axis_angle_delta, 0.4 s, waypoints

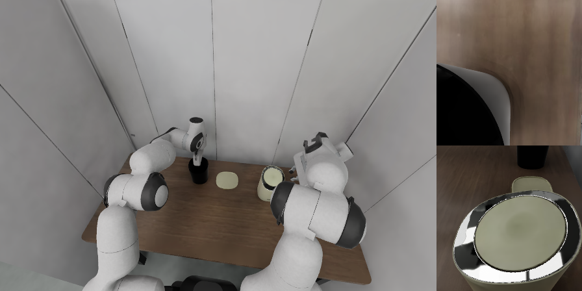R 502 -431 180, 5 64 -77, 100 -8 -1, 31. L 676 61 116, -5 1 -100, 99 -10 -5, 5. Camera -74 -61 1019, 69 1 -73, 0 -100 -1

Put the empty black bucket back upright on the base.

right position: 0.0 0.0 0.0; gripper: 3.0
left position: -0.1 -0.3 2.1; gripper: 0.0
